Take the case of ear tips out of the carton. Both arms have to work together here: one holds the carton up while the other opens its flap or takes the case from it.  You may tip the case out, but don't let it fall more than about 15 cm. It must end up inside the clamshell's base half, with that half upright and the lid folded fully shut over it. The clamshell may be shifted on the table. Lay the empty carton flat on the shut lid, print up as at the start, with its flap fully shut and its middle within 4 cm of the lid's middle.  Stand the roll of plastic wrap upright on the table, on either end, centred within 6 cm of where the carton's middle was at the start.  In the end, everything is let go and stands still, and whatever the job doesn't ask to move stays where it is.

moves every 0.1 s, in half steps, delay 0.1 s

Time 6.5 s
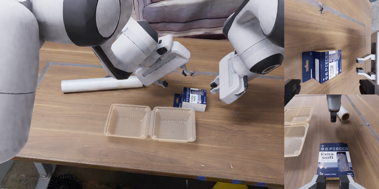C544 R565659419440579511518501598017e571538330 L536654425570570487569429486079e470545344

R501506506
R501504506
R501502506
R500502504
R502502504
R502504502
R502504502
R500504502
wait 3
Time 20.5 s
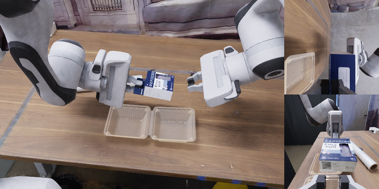C544 R536633395411545506509503600017e573523310 L504640401598514489514401501003e443535338

R444490477509502507500 L449470453504498480498
R452492480509502507500 L456472458504498482498
R465494487509502505500 L469472465507498485498
R471498491509502505500 L475474468507500487498
R475500492509504505500 L481474470507500487498
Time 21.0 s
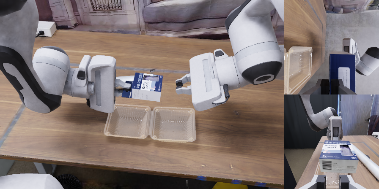C544 R528631391409540506508503600017e572521308 L496639397599506490506400502003e439534338

R473502494509504507500 L481474470507500489498
R473502492509502509500 L479474472507500489498
R473502494509502509500 L479476472507498489498
R473504494507502507500 L479474472507498487498
R478504498507502505500 L483476473507498489498
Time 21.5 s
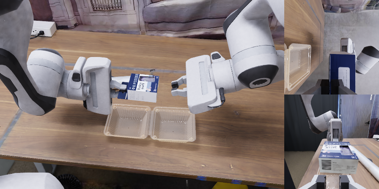C544 R525631389407536507508502600017e571521308 L494638395599503490504400503003e438534338

R482506502506502503500 L488476477505498491498
R488504503508502503500 L492478481505500491498
R490504505508502503500 L494478482507500493498
R490506505506502503500 L496478482507500493498
R492506505506504501500 L496478482507498493498
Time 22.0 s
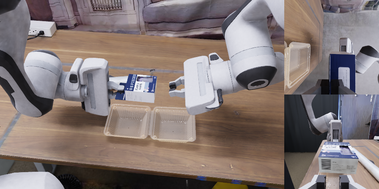C544 R524631389407535506508502600017e571521308 L493638394599502490503400503003e437534337

R493506507506504501500 L497478484507498493498
R493506507506504501500 L497478484507498493498
R493506507506502501500 L497478484507498493498
R493506507506502501500 L497478484507498493498
R493506507506502501500 L497478484507498493498
R493506507506502501500 L497480486505498493498
R493506507506502501500 L497486490
R492506505506502501500 L497492494
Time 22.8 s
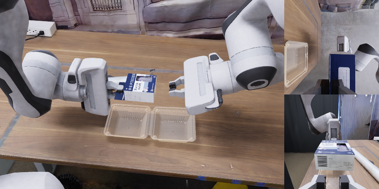C544 R524631389407535507508501600017e571521308 L492636392599500490500400500003e437533336

R494508503 L500496498
R496508502
R498508502
R498508502
R498506502
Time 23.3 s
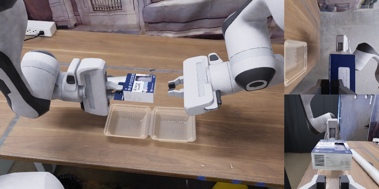C544 R523631389406534508508500600017e571521308 L492635392599500490500400500003e437533336

R498506502 L500498504
R498506502
R498506504
R498506504
R498506502
R498506502
R498506502
R498506502
R492518503500502502500
R488530503498502504500
R476552504499502510500
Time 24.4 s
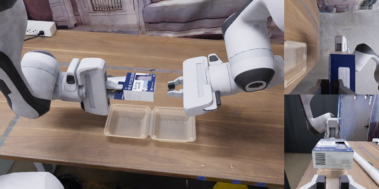C544 R523632389406533509509500600017e571523310 L492635392600499491499400500003e437533336

R464568505497502514500
R449556509499500512500
R437538514499500508500
R444516519
R454502522
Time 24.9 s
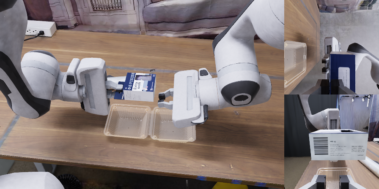C544 R513641388404527509510502599017e569527316 L492635392600499491499400500003e437533336

R474482521
R490466521
R498458518
R501450514
R505456510
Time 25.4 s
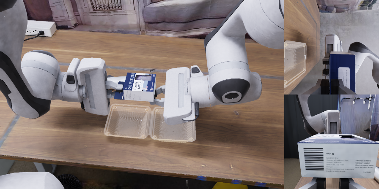C544 R511637390404526510510500600017e568527317 L492635392600499491499400500003e437533336

R511464505
R516474500 L500504498
R524478500 L500506498
R532478499 L500508498
R538476498 L500508498
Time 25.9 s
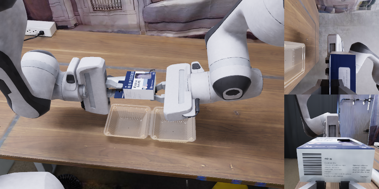C544 R512636390404526510510499599017e569526315 L492634392600498491498400500003e437533336

R544472498 L500508498
R546468496 L500508498
R541462492 L500506500
R539458488 L500506500
R533450487494496501500 L500506502
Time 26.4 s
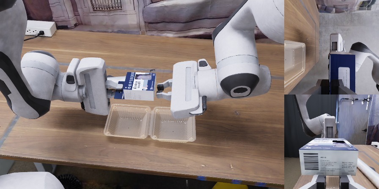C544 R516634391404527511511499599017e570524313 L492635392600498491498400500003e437533336

R531444487494496501500 L500506502
R525454488 L500506502
R521464488 L500506502
R517476486 L500506502
R515482487 L500504500
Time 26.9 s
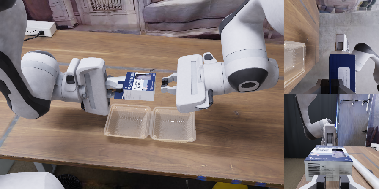C544 R519629391404527511511499599017e571522310 L492635392600499491499400500003e437533336

R515486489
R513486489
R513486493
R511486493
R509488493
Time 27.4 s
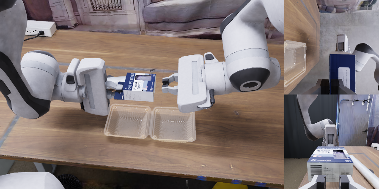C544 R519628390404527510510500599017e571522309 L492635392600499491499400500003e437533336

R509488493
R510490495
R510490495
R510490495
R510490495
R510490495
R508490495
R506492497
R502496498
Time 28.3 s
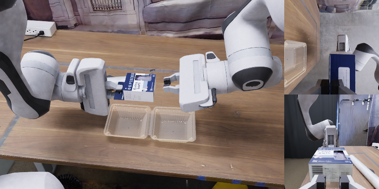C544 R520627390404527509510501600017e571522308 L492635392600499491499400500003e437533336

hold
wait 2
R500510498
R500520498
R498548498
R498574500
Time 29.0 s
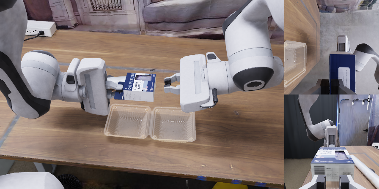C544 R520629389404527509510502600017e571522310 L492635392600499491499400500003e437533336

R486586503
R477590508
R459568518
R440546526
R439528530506502497500
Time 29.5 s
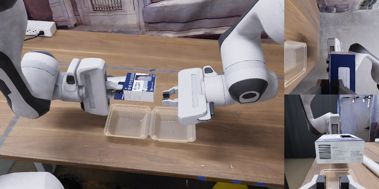C544 R518638387404526508509504599017e571525314 L492635392600499491499400500003e437533336

R444520529506502495500
R460498526506502495500
R474480525504504498500
R484470524504504498500
R488462521502506496500
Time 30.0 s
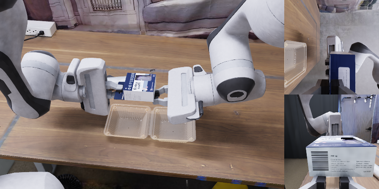C544 R513636388404526507508503600017e569526315 L492635392600499491499400499003e437533336

R492470517502504496500
R495476513
R501484510 L502502496
R509488507 L501502494
R517490506 L501502494
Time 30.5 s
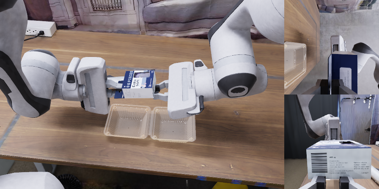C544 R513634389404527507508503600017e569524313 L492635393600499491499400499004e437533336

R523490506 L501504494
R527484506 L500504496
R527480506 L500502496
R524472504 L500502496
R522468504 L500502496
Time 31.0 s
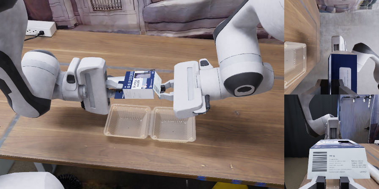C544 R518632389404528508509502600017e570523311 L492635393600499491499400499003e437533336

R516458504 L500502496
R512452503 L500502496
R506460503 L500502496
R500472504 L500500496
R494484503
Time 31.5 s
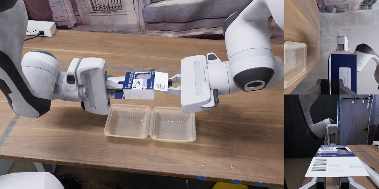C544 R521627389404528509510502600017e571521307 L492636392600499490499400500003e437533336

R494494501
R494500501 L500496500
R494500501 L500494502
R494500501 L500494502
R494500501 L500494502
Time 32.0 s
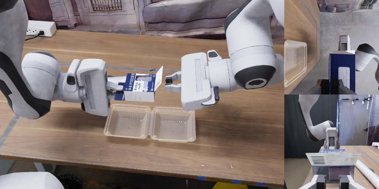C544 R521626389404528509510502600017e571521306 L492636392600499490499400500003e437533336

R494500501 L500494502
R494500501 L500494502
R494500501 L500494502
R494500501 L500494502
R494500501 L500494502
R496502500 L500496502
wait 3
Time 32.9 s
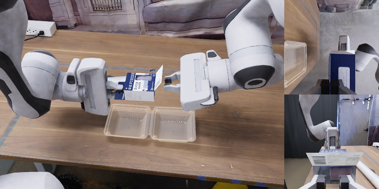C544 R520626389404528508509502600017e572520306 L492635392600499490499400500003e437533336

hold
R526500500
R554500497
R564496496501502486500 L502502498501500506498
R564488494500500474500 L504506498501500512498
R546478494498500460500 L509512493502500524498
R528472495497500450500 L513518489501500536498
R516468495499500444500 L517520484502500544498
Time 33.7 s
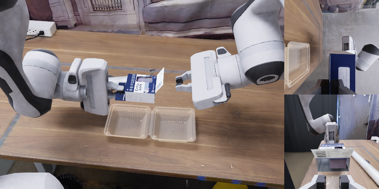C544 R530625390411545507509502600017e572518300 L493638392599511491511401498003e440531333

R509470491499498444500 L518520482502500548498
R507472489499498444500 L518518482502500546498
R511476491499500444500 L516520482502500544498
R511484493500502454500 L515520485502502540498
R512490495499502464500 L515522487501502536498
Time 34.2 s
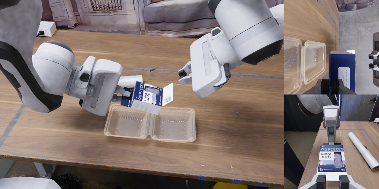C544 R531619389430572505508501600017e570515290 L497643391592537492537407495003e446526327

R510498495500502478500 L515522489501502534498
R510504495501502486500 L513522491501502532498
R510508497501500492500 L513518491501502532498
R508508497501500494500 L513514491501502530498
R506506499 L513512491499502530498
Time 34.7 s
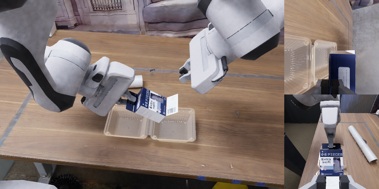C544 R531619389434575505508501600017e569514287 L500647390584554493554416494003e450523323

R506506499 L513510493499502530498
R506506499 L511508493500502524498
R506506499 L507506493500502520498
R506506499 L503504494499502512498
R506506499 L497504494499502508498
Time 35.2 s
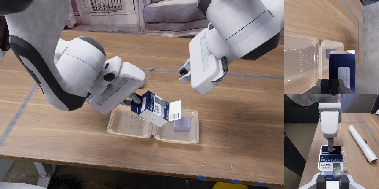C544 R531619389435576505509500600017e569514287 L503647390577563494563423493003e453522321

R504504500 L495504494497502506498
L495504494
L494498497496502498498
L490492497497500494498
L480476498496502480498
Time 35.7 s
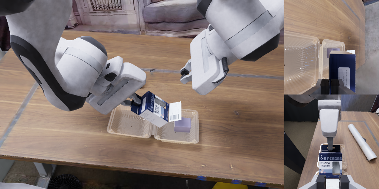C544 R532619389436577506508500600017e569514287 L502647389577564493563423493003e452522320

L472462499495502466498
L466454499494502454498
L462456504495500450498
L472468505498500460498
L479478508500500460498
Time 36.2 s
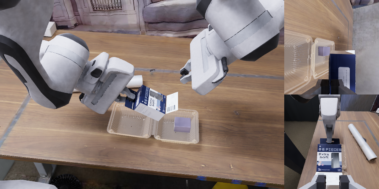C544 R532619389436577506509500600017e569514287 L497640389588546492546411497003e448522321

L485484509498502456498
L487488513497502450498
L484492518497502448498
L484498522498500458498
L482500522498500458498
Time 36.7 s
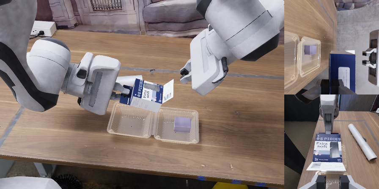C544 R532619389436577506509500600017e569514287 L495636388597524490524403499003e444525325

L484496522500500458498
L486496521500500462498
L486498521501500468498
L486500519501500472498
L490500517502500478498
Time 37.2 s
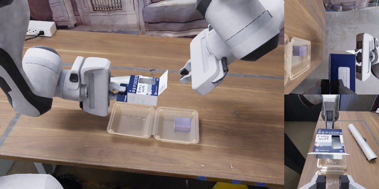C544 R532619389436577506509500600017e569514287 L493635390599506490506400500003e440529332

L491502515500500482498
L493502515501500488498
L493502513503500490498
L493502513503498490498
L493502511503498490498
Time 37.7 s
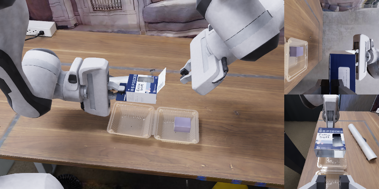C544 R532619389436577506509500600017e569514287 L493635390599504490504400501003e439531333

L493502511501500490498
L493502509501500490498
L493502509501500490498
L493502511501500490498
L493502511501500490498
L493502511501500492498
L493502511501500492498
R478486500 L493502511501500492498
R456470500 L493502511501500492498
R430464503 L493502511501500492498
R414460506 L493502509501500492498
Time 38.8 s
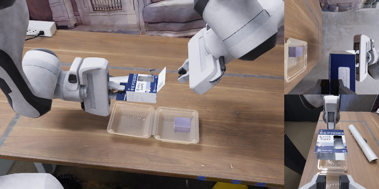C544 R528617388436577506509500600017e569514286 L493634391599502490502400501003e439531334

R419482512 L493504507501500494498
R431506514 L496504504
R459528514
R479544516
R506546518
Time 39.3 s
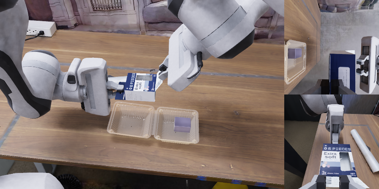C544 R516616387438578506508499600017e567514285 L493635392600500490500400500003e438532335

R526542516
R533542513
R537548511 L502496498
R527556510 L504496496
R517560508 L502498496
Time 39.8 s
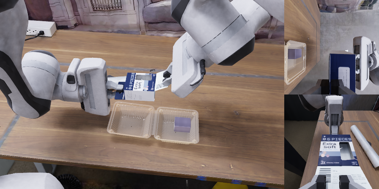C544 R521622387438578506509500600017e567515289 L492635392600499490499400500003e438533336

R501562510
R489560511
R475552514
R461546516
R457534516
